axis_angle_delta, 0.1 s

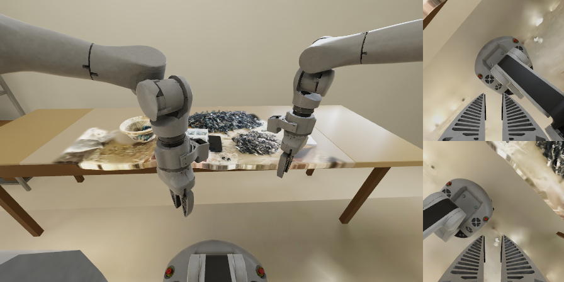R 250 -250 149, 0 0 -100, 71 -71 0, 34. L 84 108 158, 0 0 -100, -70 -71 0, 34. Base. Camera -230 25 598, 84 0 -55, 0 -100 0

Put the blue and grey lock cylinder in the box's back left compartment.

right position: 0.0 0.0 0.0; rotation: -0.71 -0.31 0.63 0.1; gripper: 3.5
left position: 0.0 0.0 0.0; rotation: 0.10 0.00 0.99 0.1; gripper: 3.5
base: 1.0 0.3 0.0
